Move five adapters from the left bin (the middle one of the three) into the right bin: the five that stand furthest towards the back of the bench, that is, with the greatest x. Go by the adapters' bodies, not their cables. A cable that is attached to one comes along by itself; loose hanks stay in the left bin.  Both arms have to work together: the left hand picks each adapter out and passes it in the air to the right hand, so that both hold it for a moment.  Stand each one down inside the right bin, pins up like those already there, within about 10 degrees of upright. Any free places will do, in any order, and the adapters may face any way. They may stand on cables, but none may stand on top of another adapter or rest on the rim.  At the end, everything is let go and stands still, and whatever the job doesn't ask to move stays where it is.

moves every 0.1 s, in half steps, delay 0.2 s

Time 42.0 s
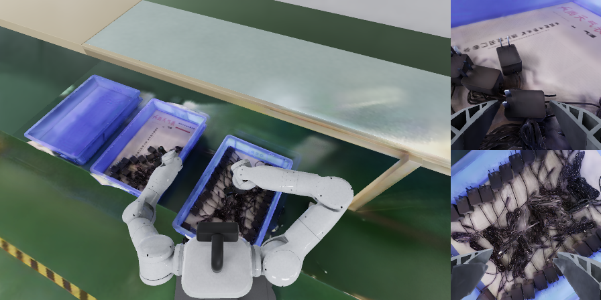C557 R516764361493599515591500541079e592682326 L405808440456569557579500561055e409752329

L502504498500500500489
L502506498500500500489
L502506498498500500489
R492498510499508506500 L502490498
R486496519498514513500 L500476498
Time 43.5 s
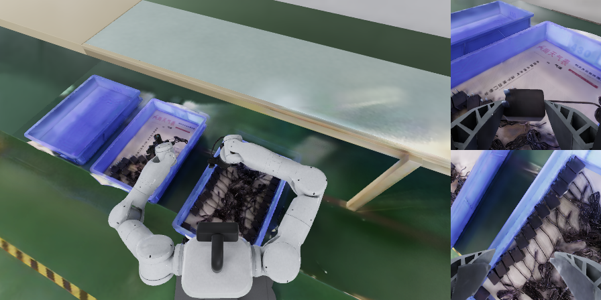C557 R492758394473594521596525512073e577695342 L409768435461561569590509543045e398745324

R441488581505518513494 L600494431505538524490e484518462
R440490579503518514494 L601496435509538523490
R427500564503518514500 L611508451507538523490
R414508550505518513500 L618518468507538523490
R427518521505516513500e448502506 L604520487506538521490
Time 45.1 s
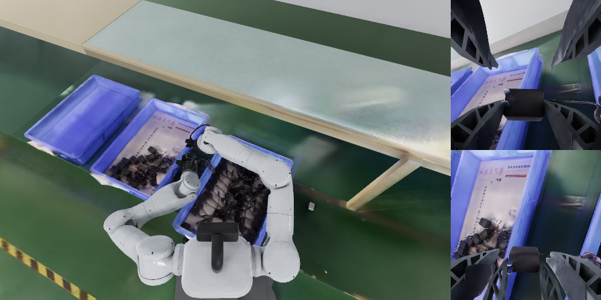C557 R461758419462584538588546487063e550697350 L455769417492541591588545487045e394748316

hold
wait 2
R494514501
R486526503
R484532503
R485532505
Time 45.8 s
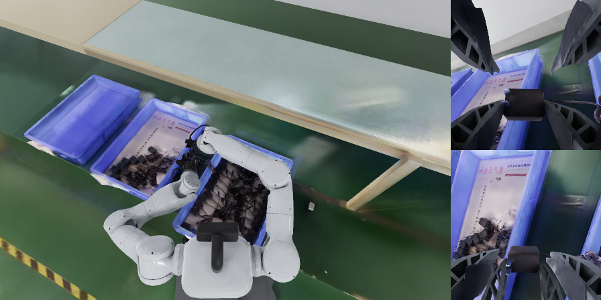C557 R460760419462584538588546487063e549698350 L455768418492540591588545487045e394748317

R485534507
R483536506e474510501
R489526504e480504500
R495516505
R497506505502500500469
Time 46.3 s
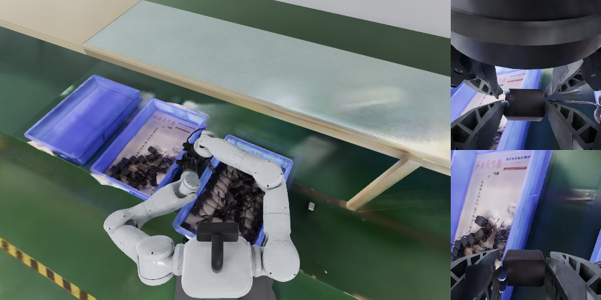C557 R456768420461584538588546487063e544702351 L455768418492540591588545487045e394748317

R498502500500500500469
R500500500500500500483
R500500502500500500488
R500500502500500500488
R500500500500500500488
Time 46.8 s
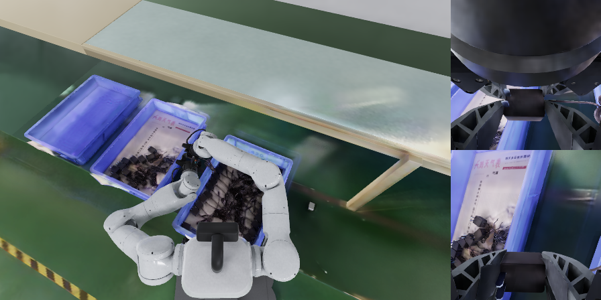C557 R455769421462584538588546487045e543702351 L455768418492540591588545487045e394748317

hold
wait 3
L500500500500500500517
L500500500500500500517
L500500500500500500511
hold
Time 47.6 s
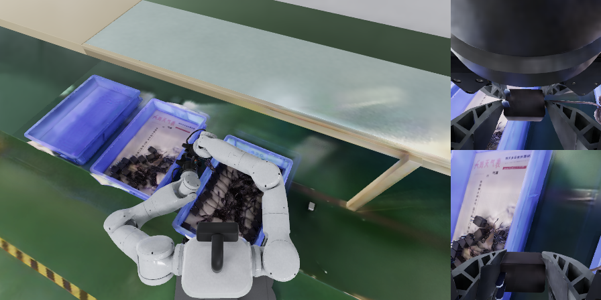C557 R455769421462584538588546487045e542702351 L455768418492540591588545488055e394748317

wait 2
R504494511 L503490485
R508488521 L506480470
R514482530 L509474455
R517476533 L508472449
R518484470497484495490 L460480473497496496500
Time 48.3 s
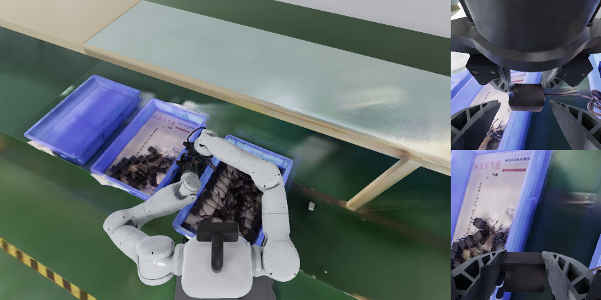C557 R456768423462584538588545488045e542702351 L456765414492540591588545488060e393747316

R516496405492466489490 L408490498494490491500e444448454
R516504374491452485490 L373498519493480487500
R518502378493448483490 L372502532493476483500
R500500500500500500490 L500500500500500500500
R500500500 L500500500
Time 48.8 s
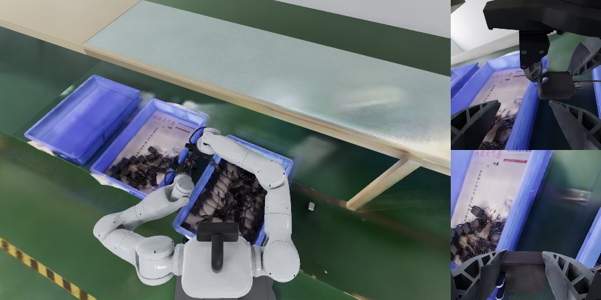C557 R460766418461587532591542495045e546699350 L449761409491543590590541489061e388743311

R497500495 L478500504
R500498502
hold
hold
hold
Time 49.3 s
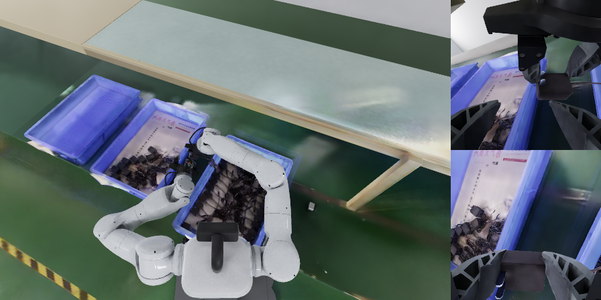C557 R460767418462587532591542495045e547699350 L449761408491543590590541489061e387742310

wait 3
R517498493498492498490 L479502496498498498500
R536500485495484495490 L458502492497496496500
R562500451494468489490 L416504501496486489500
R576502413491454485490 L388510510493478483500
R547502387491450484490 L374514532493474483500
R512504375494450481490e511446484 L378518545493476483500
R491508365496446480490e487442484 L382526550492474481500
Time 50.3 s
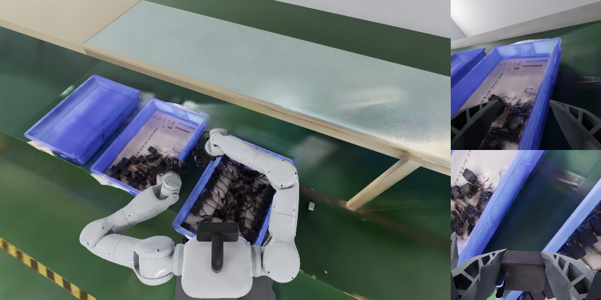C557 R471767404463592515592534519045e556696349 L431764409486548587595532497061e381736303

R494510371498446478490 L382532550492472481500e504512499
R495534374500448478490 L392548550492474481500e512528508
R498556380502448479490 L404570548490474480500
R508584396502446479490e456498505 L421590544490474480500
R514606416502446479490e446510507 L435600544492474479500
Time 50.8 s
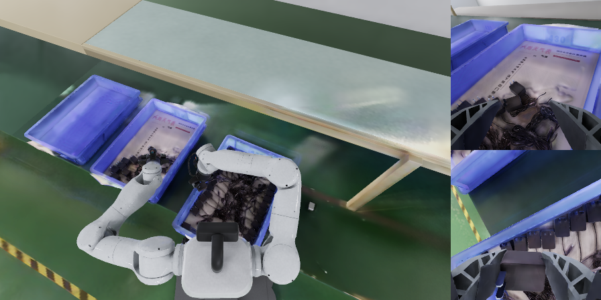C557 R471773371478598498578519560045e554688347 L403774422477558578597515517061e381736302

R524598448505448476490 L458590533490476480500
R517580464506448478490 L472574522490476482500
R508554478505458485490e454512503 L485546517496484489500e531532524
R503536483504466489490e456492495 L492532512496492493500e521524514
R506516501505482493490 L497518505497496496500
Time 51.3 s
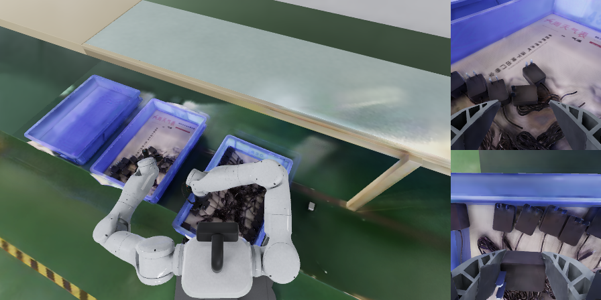C557 R474794356498600497542503591045e544693349 L391795430472568568593501537061e388745309

R504506499 L498506502
hold
hold
hold
hold
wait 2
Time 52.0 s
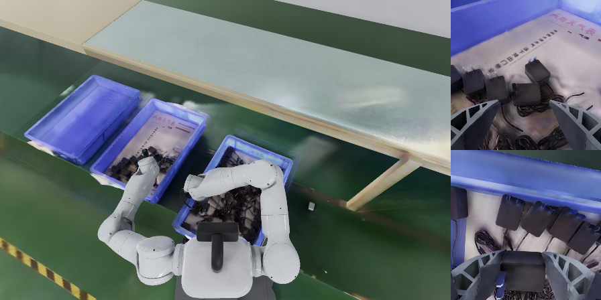C557 R474797355502600499532500595045e539692348 L390798431472570566592500540061e391748311

hold
R500514500 L500514500
R500528500 L500528502
R500528498e472488493 L502546500
R499522496e465474489 L501558496
R504514507 L501550494
R501516504 L499538494
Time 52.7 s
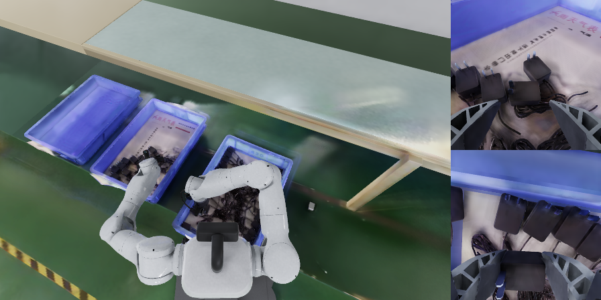C557 R474802354501600498532502595045e536692348 L390803432472569567592500539061e392749312

R498518498e471486489 L496518509
R500520498e465480487 L491510518
R503518505 L489500525
R501520504 L489500525
R500516498 L491500518
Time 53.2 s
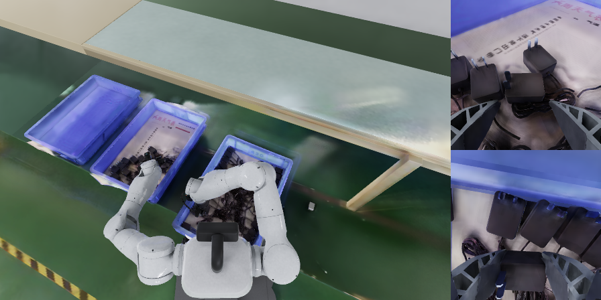C557 R475807355501600498532501595045e530689346 L389809434472570566592500539061e395751314

R500510498e478490490 L493500514
R498506500502500500514e478486490 L495500507500498500472
R501500504504500497511 L498500502500498500472
R500500502502500500507 L502500500500500500485
L500500500502500498489
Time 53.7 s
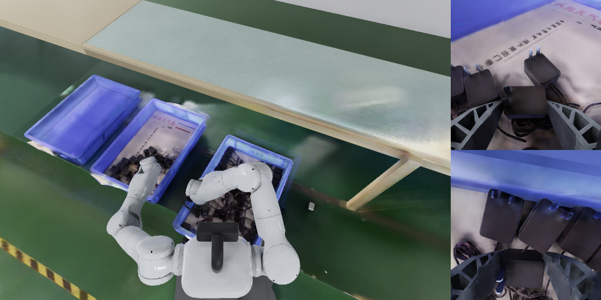C557 R475810355502600499532501595051e527689345 L387809438471570566592500540046e397750317

L500500500502500498489
L498500498500500500489
R500482500 L498486498
R500464500 L500472498
R498432502497510505500 L500442502503506505490
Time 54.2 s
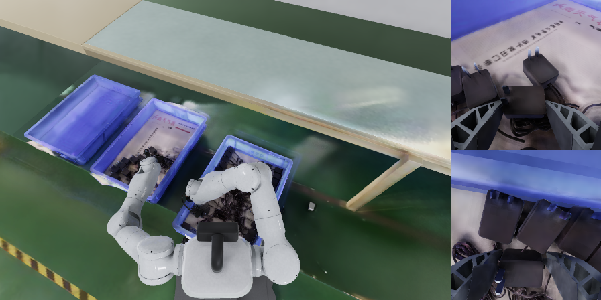C557 R475809355502600499532500595055e528688345 L387809438472570566592500540045e396750317

R496408501495520507500 L501418504506514511490
R495384517495534513500e538416466 L510390500509518515490e473484475
R496372529493544518500e544412456 L522374496509520516490e472482473
R498382570497550517500 L548382484511522514490
R499400596497550517500 L564392473511522516490
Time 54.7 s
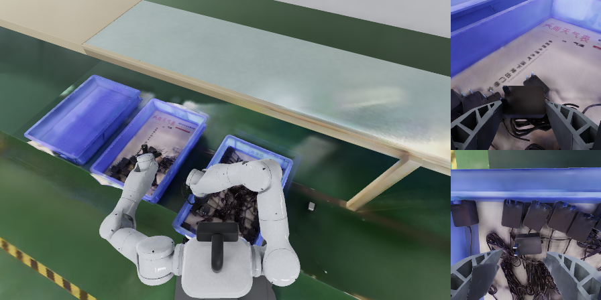C557 R474788355494600494550508586055e534675340 L388791437472565570595507531045e391746313

R498426621500550518505 L592422459509522516490
R498444633502550520505 L607440454507522517490
R498456633502550520505 L618464448507524517490
R498458631502550520500 L620476447507524517490
R500460631504548518500 L624490446505524515490
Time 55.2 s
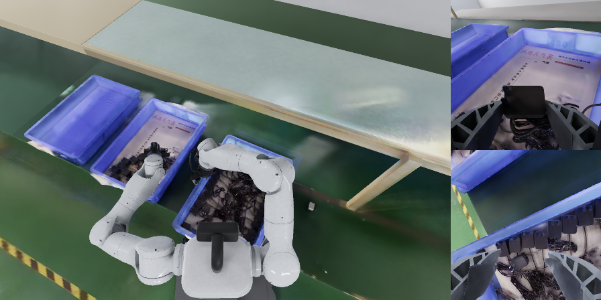C557 R473767381475597498580522555059e542671338 L408768428477555580597521514045e386743308

R490460624501550524500 L627490450507524515490
R466464623500556531500e518632547 L632502465507522515490
R455474623502558530500e464580524 L635514479507522515490
R444498558507550523500 L613518494505524515490
R445512509510548518500 L586518503506524517490
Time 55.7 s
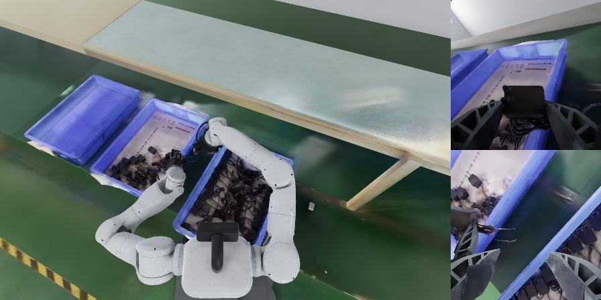C557 R471757415463591518593534517061e551693349 L438765417484545588593536498045e390748309

R463516487506532511500 L552514506504514511490
R477512488506522507500 L533514503501508504490
R491504496503512504500 L515504503
R497502495 L507500503e500492508
L502498502e497492507
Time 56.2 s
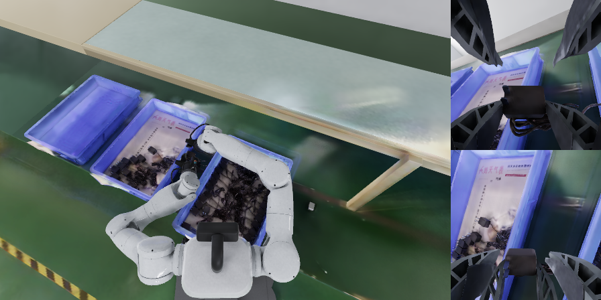C557 R461758420462584538589545489061e549697350 L455769417492541591588545487045e395752314

hold
hold
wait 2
R490520502
R478540502
R474546501
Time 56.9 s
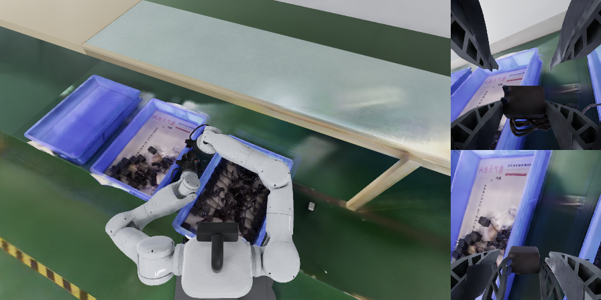C557 R460759419462584538588545488061e549698350 L455769417493541591588545487045e395751315

R478542502
R487528505
R492518500
R494508501500500500471
R496504501500500500471
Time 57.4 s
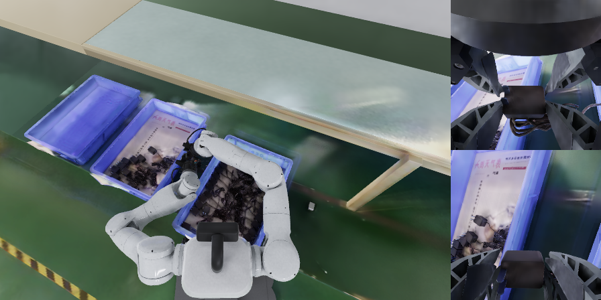C557 R456767420462585537588545488061e544702351 L455769417493541591588545487045e395751315

R498502498500500500483
R498502498502500500488
R498500498502500500488
R498500498500498500488
hold
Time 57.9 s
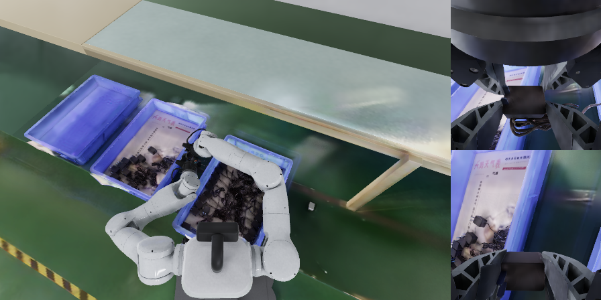C557 R456768420462584538588545487045e544702351 L455769417493541591588545487045e395751315

hold
hold
hold
L500500500500500500517
L500500500500500500517
L500500500500500500511
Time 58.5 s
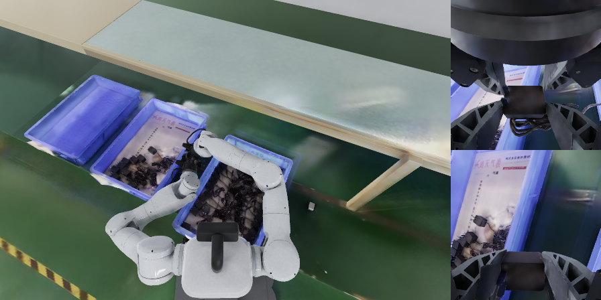C557 R456768420462584538588545488045e544702351 L455769417493541591588545487047e395751315

hold
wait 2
R504494511 L503492483
R508490521 L504486469
R517482531 L497484456
R520476537 L490482451
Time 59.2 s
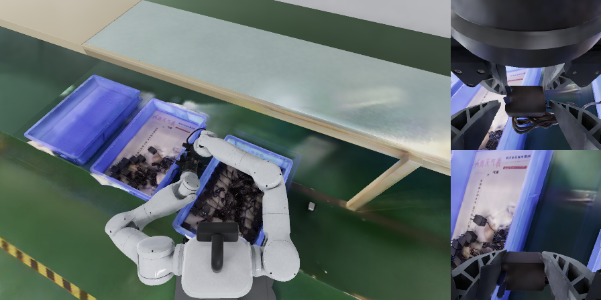C557 R456768421462585537589545489045e544702351 L455767416492541591588545487060e394750314

R551484488500494498490 L459492490e463462479
R580496433497484496490 L432504528e457448478
R598502407494464491490 L409506547499482496500
R597502403491450487490e598452470 L411508546499468486500
R593502406493448487490e581448465 L418508549498464482500
